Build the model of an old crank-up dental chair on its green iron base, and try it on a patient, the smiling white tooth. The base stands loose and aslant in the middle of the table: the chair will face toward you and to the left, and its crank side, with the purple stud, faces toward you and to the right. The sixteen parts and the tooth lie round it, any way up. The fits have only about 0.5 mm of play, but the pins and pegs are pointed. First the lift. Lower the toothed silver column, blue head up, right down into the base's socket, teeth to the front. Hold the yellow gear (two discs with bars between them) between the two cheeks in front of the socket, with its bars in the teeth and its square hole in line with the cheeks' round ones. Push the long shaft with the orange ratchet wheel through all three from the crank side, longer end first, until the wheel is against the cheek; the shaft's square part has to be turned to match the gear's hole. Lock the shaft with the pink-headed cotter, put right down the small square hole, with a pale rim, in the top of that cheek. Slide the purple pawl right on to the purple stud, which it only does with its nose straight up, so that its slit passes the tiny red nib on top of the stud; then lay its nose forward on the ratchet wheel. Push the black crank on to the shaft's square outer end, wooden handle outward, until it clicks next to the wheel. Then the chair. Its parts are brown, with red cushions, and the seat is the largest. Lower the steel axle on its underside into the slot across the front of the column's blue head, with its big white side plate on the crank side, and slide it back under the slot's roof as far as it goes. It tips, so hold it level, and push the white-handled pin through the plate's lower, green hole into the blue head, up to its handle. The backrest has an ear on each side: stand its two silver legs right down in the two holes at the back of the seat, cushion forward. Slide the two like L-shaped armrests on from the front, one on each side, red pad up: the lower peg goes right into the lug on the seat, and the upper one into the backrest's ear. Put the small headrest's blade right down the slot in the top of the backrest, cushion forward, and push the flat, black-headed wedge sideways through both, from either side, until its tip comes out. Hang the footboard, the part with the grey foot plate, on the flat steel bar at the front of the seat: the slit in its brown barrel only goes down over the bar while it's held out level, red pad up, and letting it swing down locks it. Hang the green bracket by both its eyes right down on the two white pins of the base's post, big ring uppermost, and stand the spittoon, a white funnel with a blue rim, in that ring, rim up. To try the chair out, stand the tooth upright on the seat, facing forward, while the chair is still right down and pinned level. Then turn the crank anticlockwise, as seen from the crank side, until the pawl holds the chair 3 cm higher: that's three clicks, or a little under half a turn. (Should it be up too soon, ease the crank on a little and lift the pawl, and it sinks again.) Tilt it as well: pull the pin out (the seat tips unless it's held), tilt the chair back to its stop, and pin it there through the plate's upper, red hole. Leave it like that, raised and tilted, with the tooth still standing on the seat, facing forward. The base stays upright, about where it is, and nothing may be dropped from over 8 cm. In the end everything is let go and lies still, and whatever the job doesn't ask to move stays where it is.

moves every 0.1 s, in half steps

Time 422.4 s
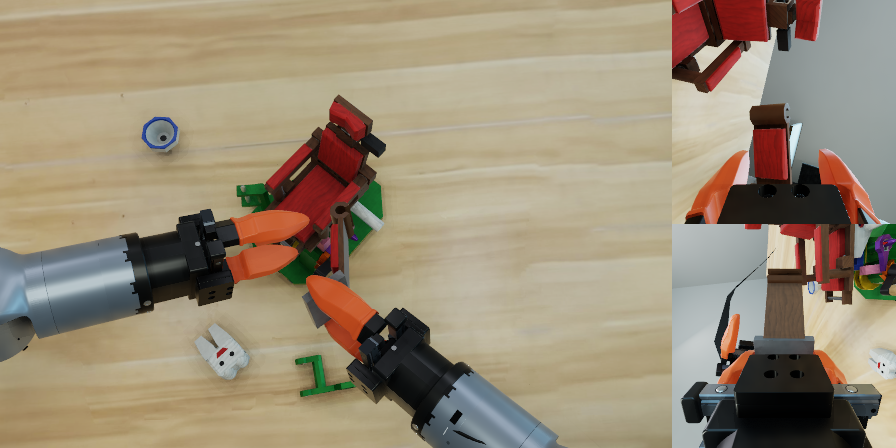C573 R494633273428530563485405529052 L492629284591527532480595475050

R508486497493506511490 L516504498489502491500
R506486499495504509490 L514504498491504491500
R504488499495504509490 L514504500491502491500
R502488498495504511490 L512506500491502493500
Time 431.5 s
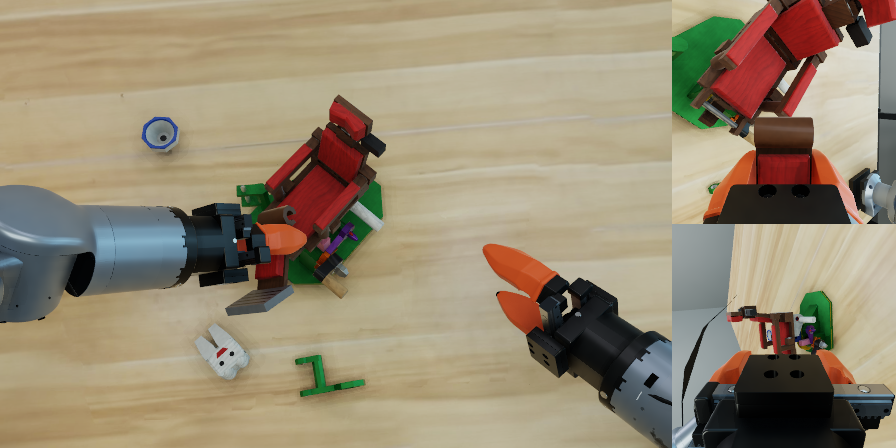C573 R533633278445555563464416542063 L486645287562574525422563504035

L494512503508510515490
L496510501506512515490
L488518502511518526490
L489522505513522528490
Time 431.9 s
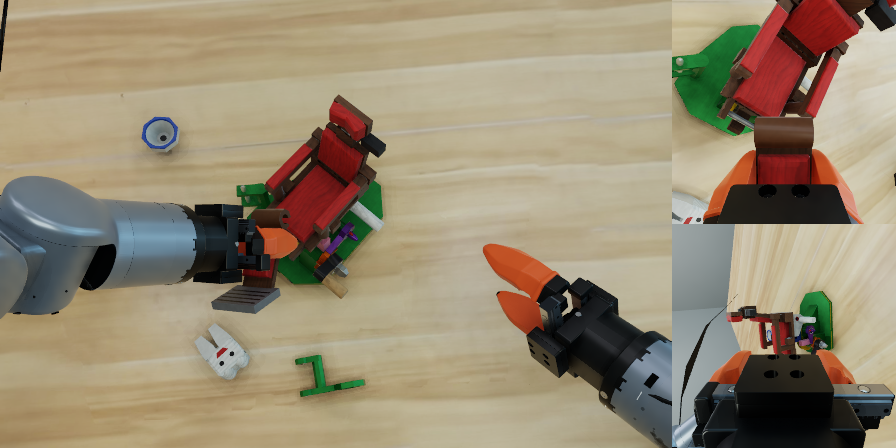C573 R533633278445555563464416542063 L483648288552582524414549518035

L492522501511524526490
L492522503509524525490
L494520503509522523490
L498512502506514515490
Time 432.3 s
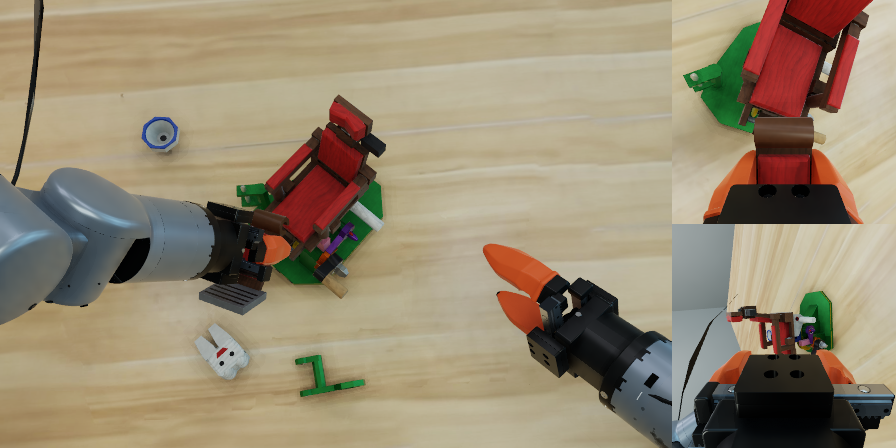C573 R533633278445555563464416542063 L481653288540589523412531535035

L498510500504514513490
L498514502504518517490
L498514502504516517490
L500512502504516515490
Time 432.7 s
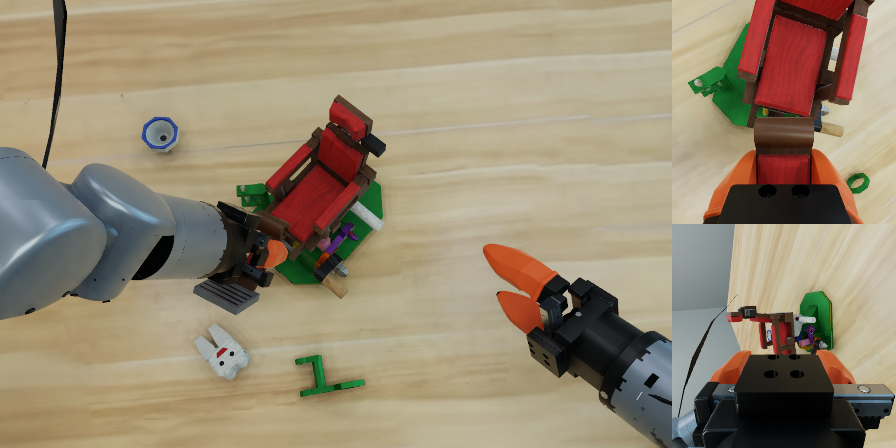C573 R533633278445555563464416542063 L480655289532592522413519546035

L500512502502518514490
L500512502502516512490
L500508502503510508490
L500508500501510508490
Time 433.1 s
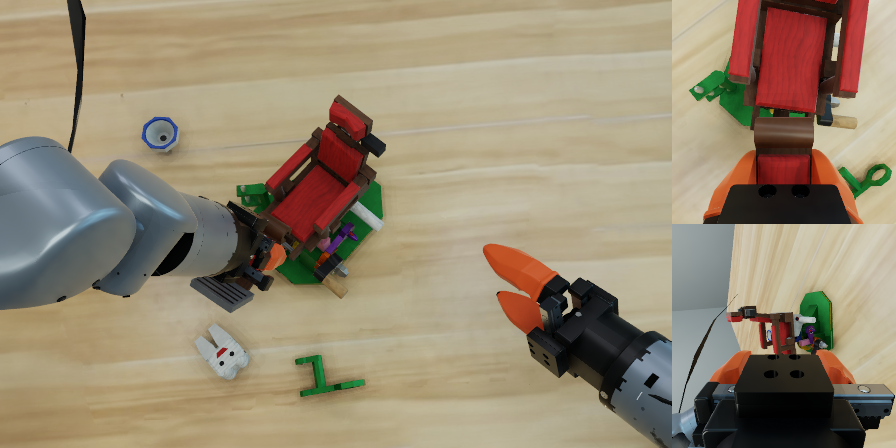C573 R533633278445555563464416542063 L479657289526594520417511555035

L500510500501510508490
L502510500501510508490
L500508500501510510490
L500508500501508508490
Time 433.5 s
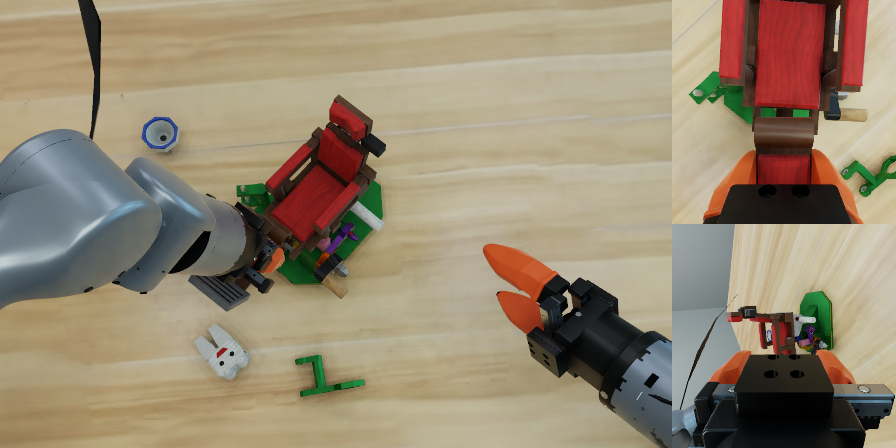C573 R533633278445555563464416542063 L478659289521596519421505560035

L502508500501506504490
L502508500502504502490
L502510500500504502490
L500510500499504504490
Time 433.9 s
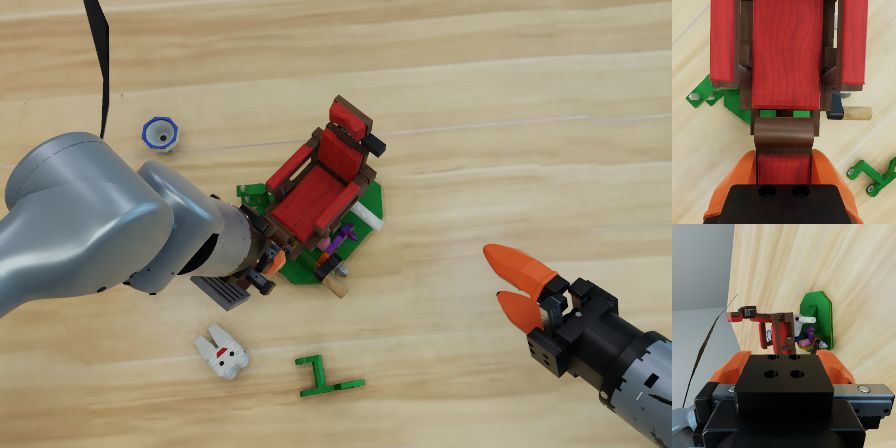C573 R533633278445555563464416542063 L478661290520596519422503563035

L500510500499504504490
L502508500
L502506500
hold
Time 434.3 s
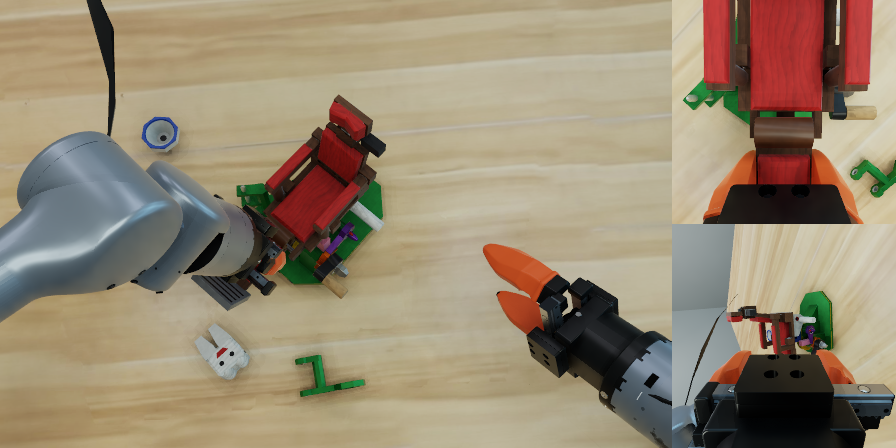C573 R533633278445555563464416542063 L478662290519596519423502564035

hold
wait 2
L500506498502502502490
L501510496
L502508496
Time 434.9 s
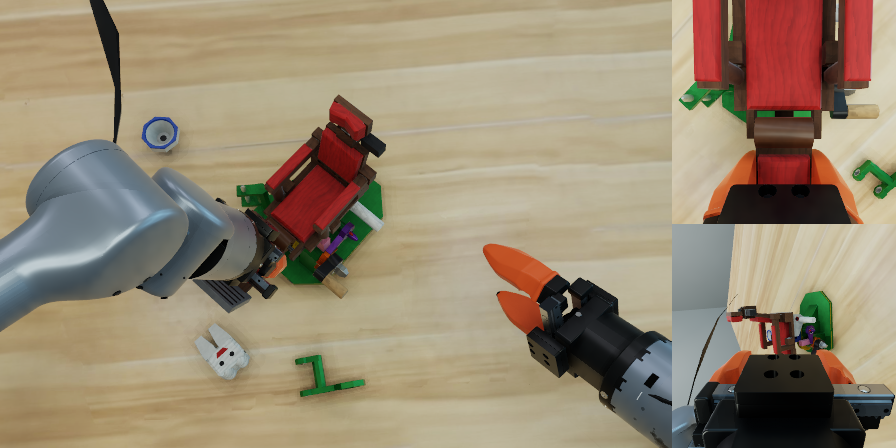C573 R533633278445555563464416542063 L479663289518596519424501565035

L500506500
L500508500
L500510500
L500510500
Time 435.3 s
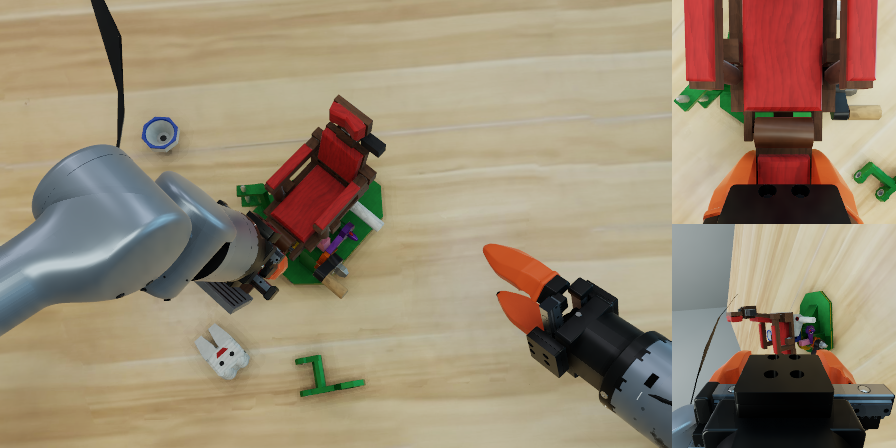C573 R533633278445555563464416542063 L479665289518596520424501565035

L498510500
L498510500
L500506500
L500506500
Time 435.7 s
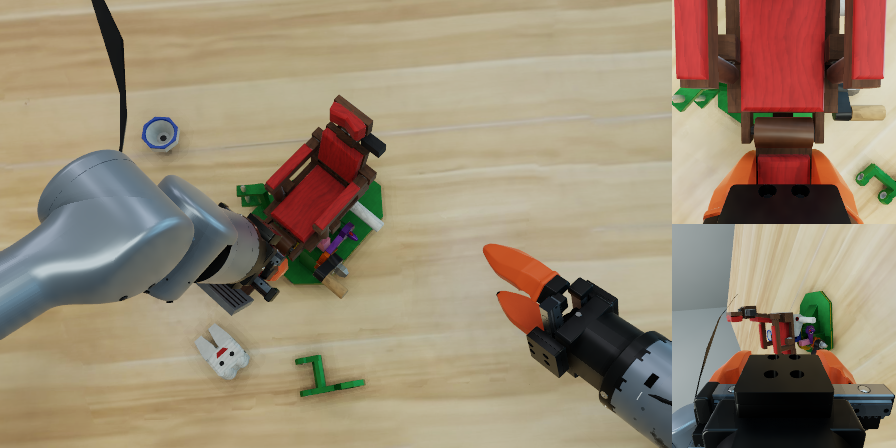C573 R533633278445555563464416542063 L479667289518596520424501565035

L498508500
L498510500
L498510500
L498506500
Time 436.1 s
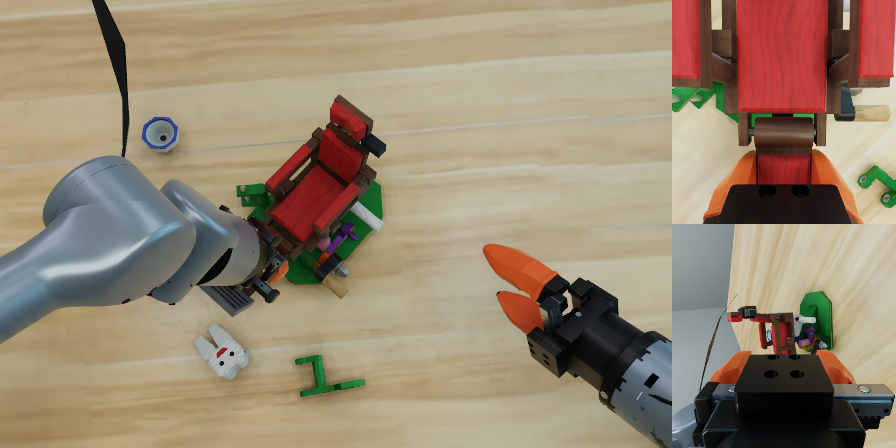C573 R533633278445555563464416542063 L479668289518596520424501565035

hold
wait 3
L502502500505500495490
L502502502509500491490
L502500502516500486490
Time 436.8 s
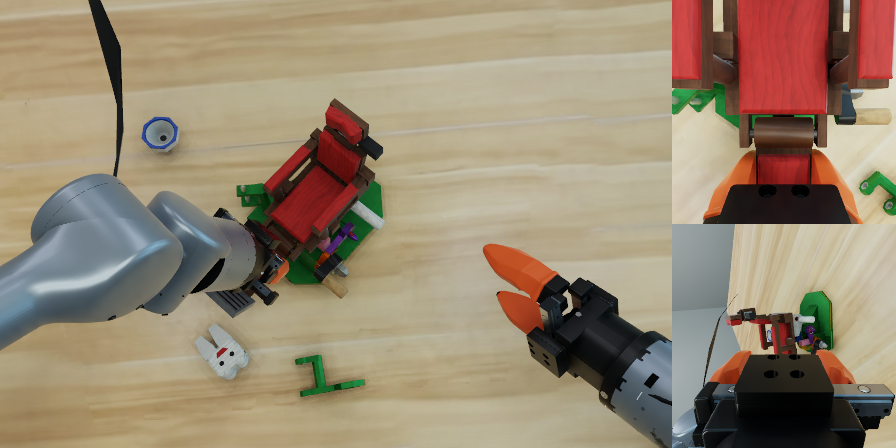C573 R533633278445555563464416542063 L479669290523594524424501565035

L502502502520500482490
L502500502522500483490
L504500502523500481490
L504500502523500479490
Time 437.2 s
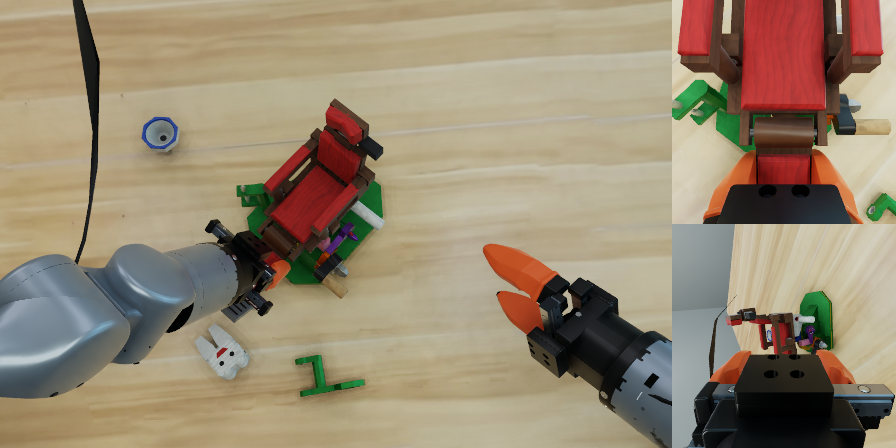C573 R533633278445555563464416542063 L480670291535585539424502565035

L504500502523500481490
L504500502525500481490
L503500504525500481490
L503500504523500481490
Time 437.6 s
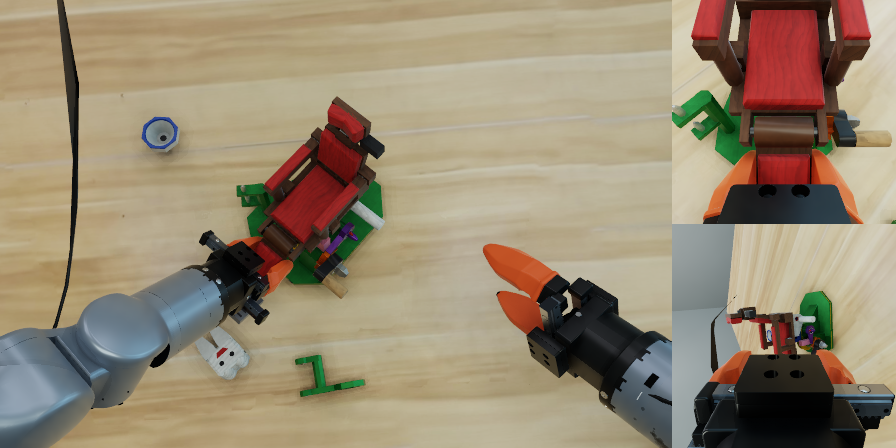C573 R533633278445555563464416542063 L481671292547570554424501565035

L504500502523500481490
L504502502523500481490
L504506502523500481490
L502506502520500482490
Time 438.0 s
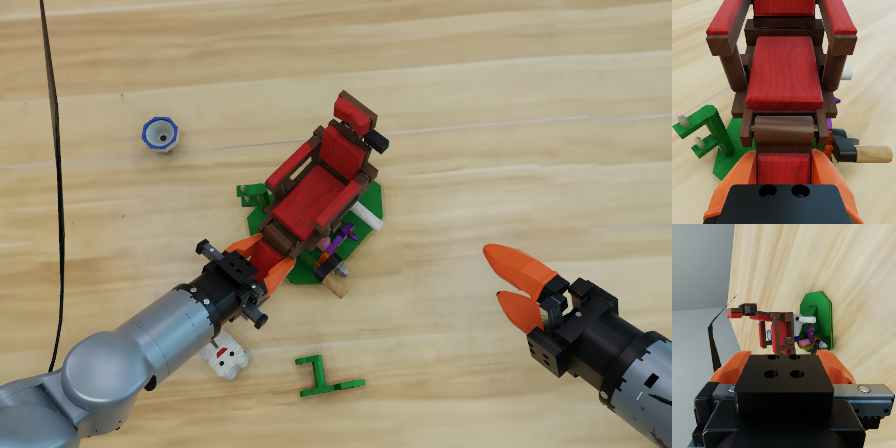C573 R533633278445555563464416542063 L482670294556551565424501565035

L502506500518500484490
L502506500516500488490
L502506500511500491490
L502506500505502495490
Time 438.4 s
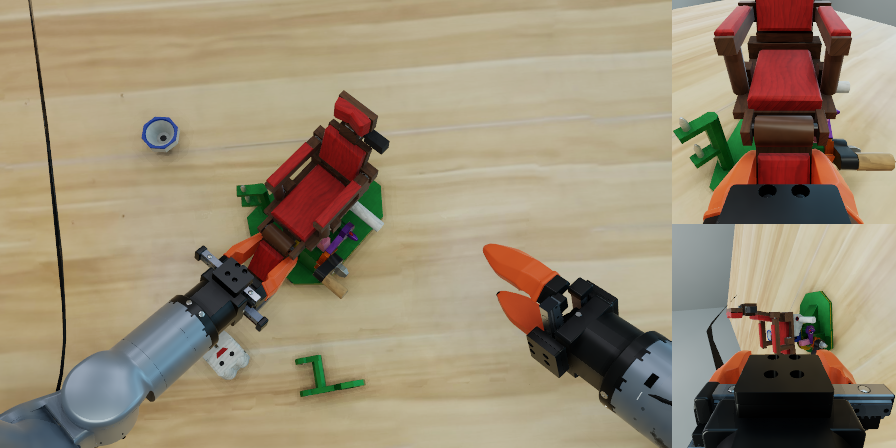C573 R533633278445555563464416542063 L483671294561539569424501565035

L500506498
hold
hold
hold
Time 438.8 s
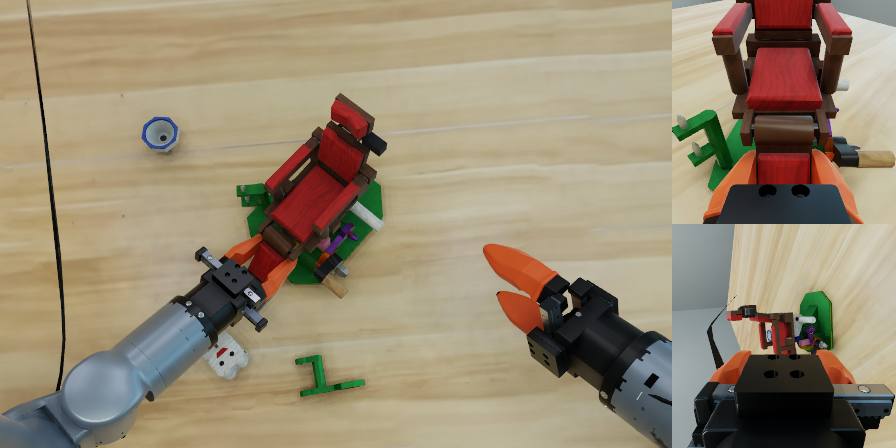C573 R533633278445555563464416542063 L482671294561539569425502566035

L500500500500500500514
L500500500500500500513
R496504498501496496500 L493494491500500500509
R495508495503494492500 L486490484
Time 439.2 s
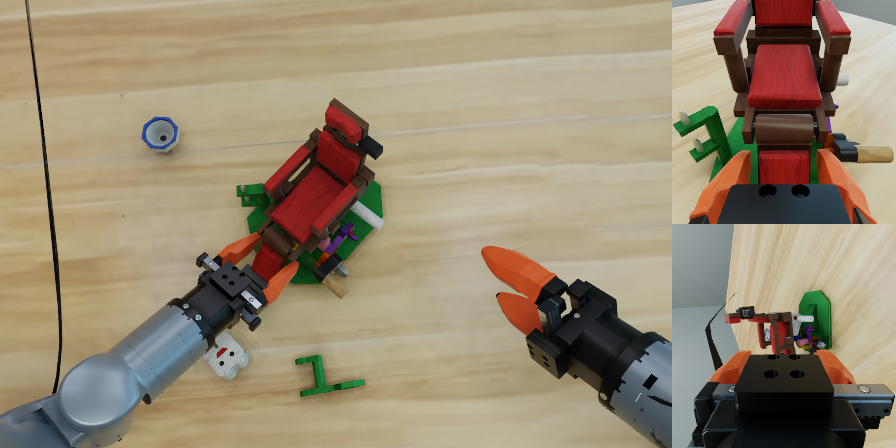C573 R533633278445555563462417540063 L481671293561539569425502566047

R495508495503494492500 L484484482
R493510493503488490500 L484484480498498498500
R491512493505486489500 L486482480497498496500
R494512497505488489500 L489482478495500495500
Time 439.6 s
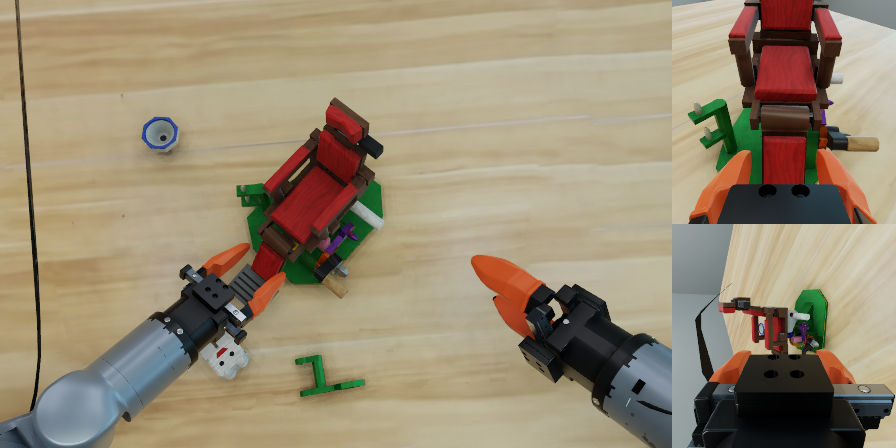C573 R532635277444557560453418534063 L478668289561540569424504565047

R494508497503492492500 L494486487
R496508499505492493462 L496482487495496493478
R495510495507486489462 L496480483487494490478
R493512495506484487476 L499476480485496490489
